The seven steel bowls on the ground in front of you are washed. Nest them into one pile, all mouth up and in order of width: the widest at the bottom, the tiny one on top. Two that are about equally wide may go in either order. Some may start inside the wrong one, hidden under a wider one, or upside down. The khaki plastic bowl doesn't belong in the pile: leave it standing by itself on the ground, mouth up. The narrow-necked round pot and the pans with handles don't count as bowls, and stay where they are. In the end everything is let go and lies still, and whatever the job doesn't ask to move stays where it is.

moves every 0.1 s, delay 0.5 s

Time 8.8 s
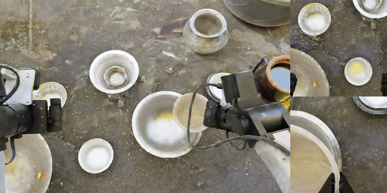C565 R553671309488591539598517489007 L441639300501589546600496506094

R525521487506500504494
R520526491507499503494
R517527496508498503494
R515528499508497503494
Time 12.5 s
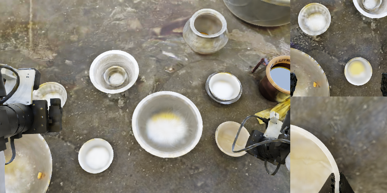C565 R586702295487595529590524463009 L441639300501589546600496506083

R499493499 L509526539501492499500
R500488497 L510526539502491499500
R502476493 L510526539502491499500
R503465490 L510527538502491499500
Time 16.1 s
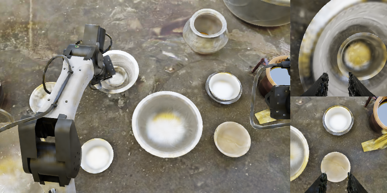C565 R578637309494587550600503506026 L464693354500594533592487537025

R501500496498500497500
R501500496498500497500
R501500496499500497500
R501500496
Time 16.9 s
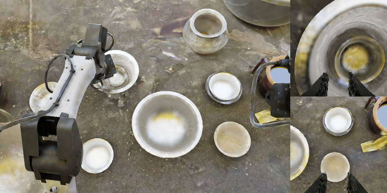C565 R577636309495587549600502507026 L465693356499594534592487537025

R500500496
R500500497
R500500497
R500499497
R500499497
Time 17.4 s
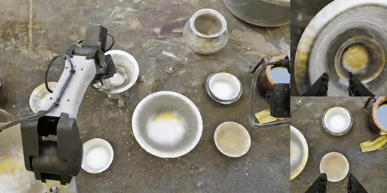C565 R577636309496587549600501507026 L465693356499594534592487537025

R500499497 L500510502498499500500
R500499497 L501518504496499500500
R500499497 L501519504496500500500
R500499498 L501519502496500500500
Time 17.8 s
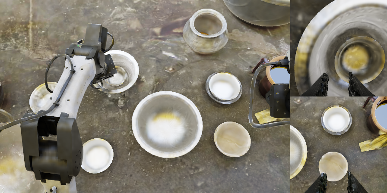C565 R578636309497587549600500507026 L465693356499594534592487537025

R500499498 L501514501497500500500
R500499498 L501510502
R500499498 L501510502498500500500
R499499498 L501510502
R500499498 L501508501
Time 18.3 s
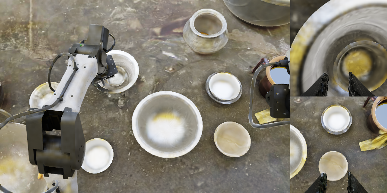C565 R578636308497587548600500507026 L465698357499595531592488538025

R500499498 L500509500498500500500
L501508500
L501509501498500500500
L501507500
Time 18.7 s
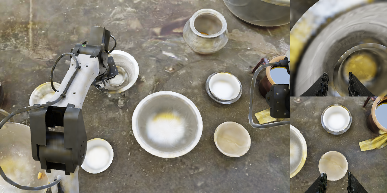C565 R578636308497587548600500507026 L465702358499596529592489538025

L501503499
L500501498
L500501497
L500501497
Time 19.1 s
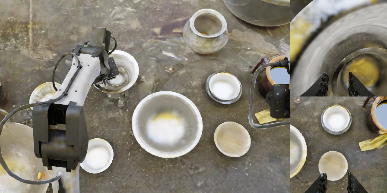C565 R578636308497587548600500507026 L465704359499596528592490538025

L500501497
L500501497
L500501497
L500501497
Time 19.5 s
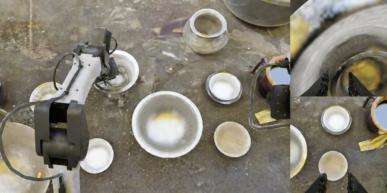C565 R578635308497587549600499507026 L465705359499596528592490538025

L500501497
L500501497
L500501497
L500501497
L500501497499500500475
L500501497499500500475
L500501497499500500491
L500502496498500500492
L500502496498500500492
L500502496498500500492
L500496496
L500490496
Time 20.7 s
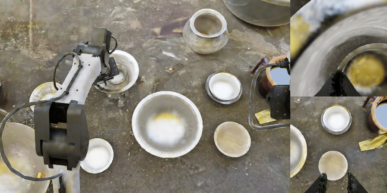C565 R578636308497587549600499507026 L465705360499596528592490538008

L500478496
L500466496
L499459491
L499455485499500499493
L498454476
L497447470
L496442466503500497493
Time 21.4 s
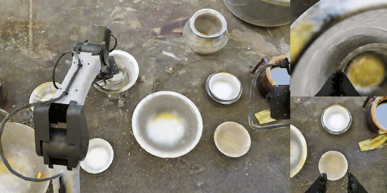C565 R578636308497587549600499507026 L465702360499596528592490538008

L496444461504500496493
L495456454502500496493
L495466453501501496493
L495474452501501496493
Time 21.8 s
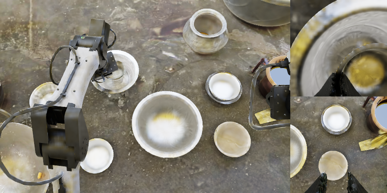C565 R578636308497587549600499507026 L465696358499597525592491539008

L494476452501501495493
L494477453502500494493
L494478454503501494493
L494482454504501494493
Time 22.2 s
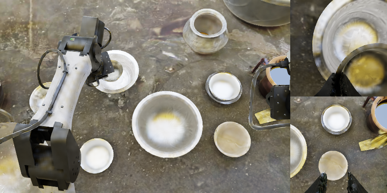C565 R578636308497587549600499507026 L464682348499596529592490538008

L495485455504502495493
L496489457505502495493
L497492460506502495493
L497497461506502494493
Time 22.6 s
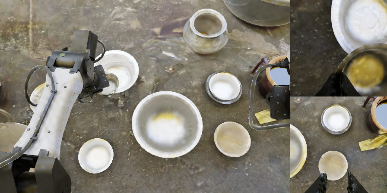C565 R578636308497587549600499507026 L462678333500596527591489539008

L497499463507502494493
L498503466507503494493
L499506467507503495493
L499509470507503495493
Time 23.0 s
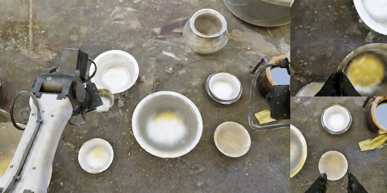C565 R578636308497587549600499507026 L459677318502597526591487540008

L499512472507503495493
L501506484507503496493
L502506489507503496493
L503506492508503496493
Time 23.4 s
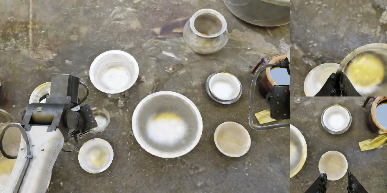C565 R578636308497587549600499507026 L457680304504596526590485541008

L502507491507503496493
L502505492507503496493
L503503495507503496493
L503503496507503496493
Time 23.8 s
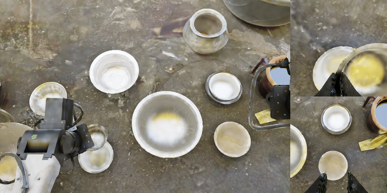C565 R578636308497587549600499507026 L455685294505596526590484541007

L503501498506502496493
L503500499506502497493
L503500499506502497493
L503502497506502497493
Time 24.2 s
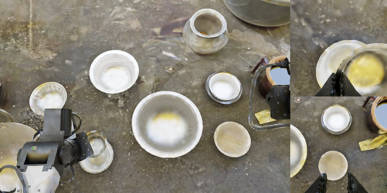C565 R578636308497587549600499507026 L455689289506596527590483540007

L503500499506503497493
L503499500506503497493
L504499501506503497493
L504498501506502497493
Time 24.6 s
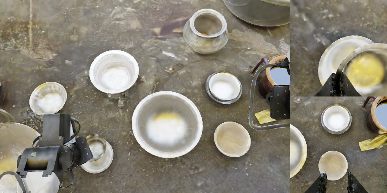C565 R578636308497587549600499507026 L454691287507596528590482540007

L504497501506502496493
L504496503506502496493
L504496503506502497493
L504497503506502497493
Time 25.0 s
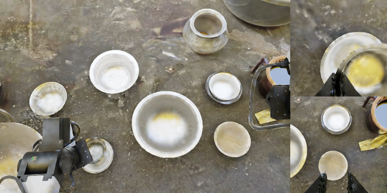C565 R578636308497587549600499507026 L454693286507596528590482540007

L504497503506502497493
L504497503505502497493
L504496503505502497493
L504496503506502497493
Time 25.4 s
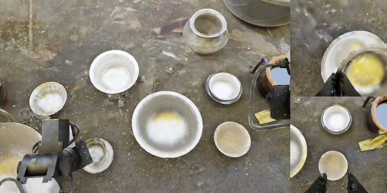C565 R578636308497587549600499507026 L454693285507596528590482540007

L504496503505502497493
L504496503505502497493
L504496503505502497493
L504496503505502497493
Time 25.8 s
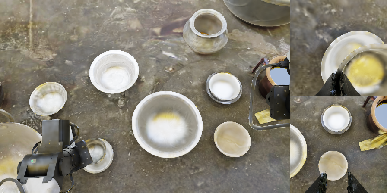C565 R578636308497587549600499507026 L454693285507596528590481540007

L503496502503504501493
L500497501500505506493
L498501500496507512493
L495504499492507516493
L492507499492505516493
L490507499494503513493
L490506498497501510493
L492507498497501508493
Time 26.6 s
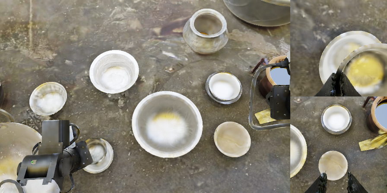C565 R578636308497587549600499507026 L455693286507595529591482538007

L493508498497501507493
L495511498497501506493
L495512499498501505493
L496511499499501505493
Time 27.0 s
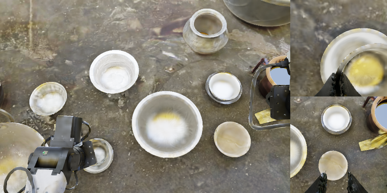C565 R578636308497587549600499507026 L455696286499597523594493533007

L496507500499501504493
L497504500500501504493
L497503500500501504493
L497503499499501504493
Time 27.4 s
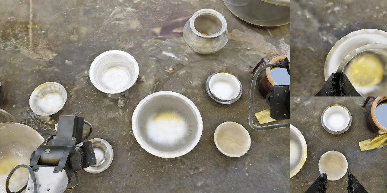C565 R578636308497587549600499507026 L454697285496598521595497533007

L496503498499501504493
L496503498499501504493
L496503498499501504493
L496503498499501504493
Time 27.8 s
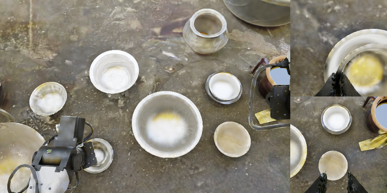C565 R578636308497587549600499507026 L454698286495598522595498532007

L497503498499501504493
L497503498499501503493
L497503499499501503493
L497502499
L497502499
L497503499
L498503499
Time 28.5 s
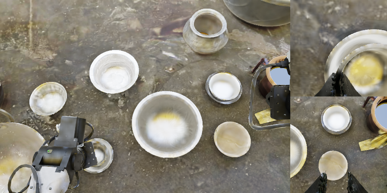C565 R578636308497587549600499507026 L453699285494597522595499532007

L498502499
L498502499
L498502499
L498502499
L498502498
L498502499
L498502499
L499502499
L499502499
L499502499
L499502499499500501514
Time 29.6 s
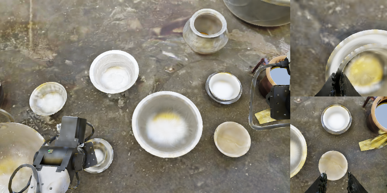C565 R578636308497587549600499507026 L453699286493597522595500531007

L499501499499500501509
L499501499499500501506
hold
hold
hold
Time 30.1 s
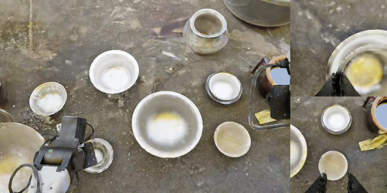C565 R578636308497587549600499507026 L453699286492597521595500532008

hold
L500495498
L501489497
L502477496500499499500
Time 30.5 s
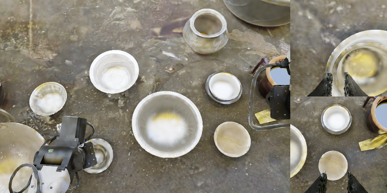C565 R578636308497587549600499507026 L453699286492597521595501532016

L503464497
L504460507504497495500
L506463514505495492500
L507477522505493489500
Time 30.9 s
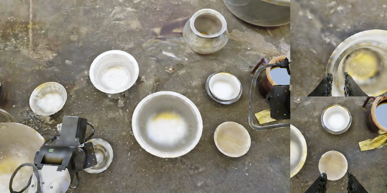C565 R578636308497587549600499507026 L453699285492597521595501531016

L508488530505492486500
L508496536505491484500
L509496543508491483500
L511491551512492482500
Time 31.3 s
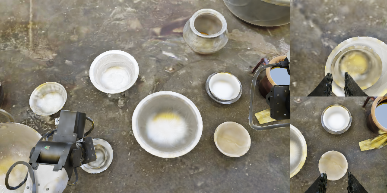C565 R578636308497587549600499507026 L454691289492596525595500531016

L511488556515492482500
L511488557515492482500
L510488558515491482500
L510487558515491482500
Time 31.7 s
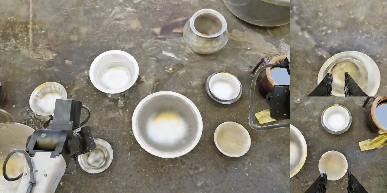C565 R578636308497587549600499507026 L454689296498597526593492537016

L509486559516491482500
L509485558516492482500
L508484558516492482500
L509483557516493482500
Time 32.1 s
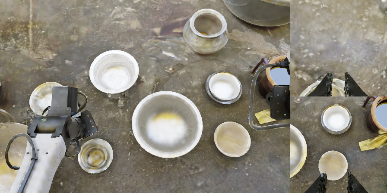C565 R578636308497587549600499507026 L456691308508594533588478542016

L509481553515494483500
L507480542513496486500
L506479537513497487500
L505480533512498488500
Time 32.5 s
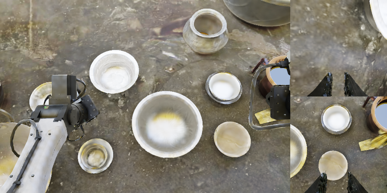C565 R578636308497587549600499507026 L458692322516589542581464546016

L505481532511498488500
L505482530510499489500
L504482527510499490500
L503482525509499491500
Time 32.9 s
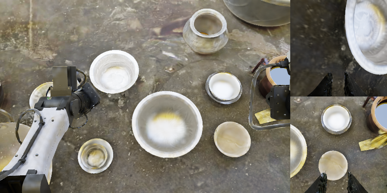C565 R578636308497587549600499507026 L460691333522584550574452547016

L502483521508499492500
L499486518506499494500
L496489514505498495500
L495491512503497496500
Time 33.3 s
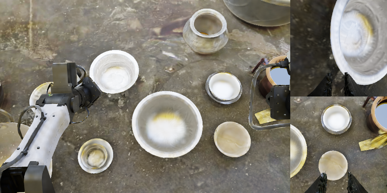C565 R578636308497587549600499507026 L462691339526579555570445546016

L495491511503498497500
L496490511504498497500
L496490511504498497500
L496490511504498497500
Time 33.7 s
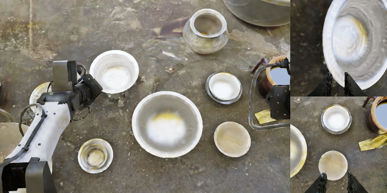C565 R578636308497587549600499507026 L462690341528578557568442546016

L496490511504499497500
L496490511504499497500
L496490511504499497500
L496490511504499497500
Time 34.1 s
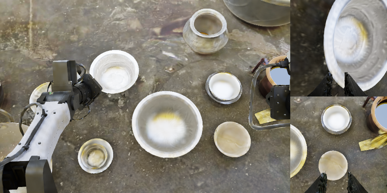C565 R578636308497587549600499507026 L462691342528578556567442547016

L496489511504499497500
L496489511504499497500
L496489511504499497500
L496489511504499497500
L496490510504499497500
L497491509504499497500
L500494506503500497500
L502494505502501497500
L503495504502501498500
L502495504502501498500
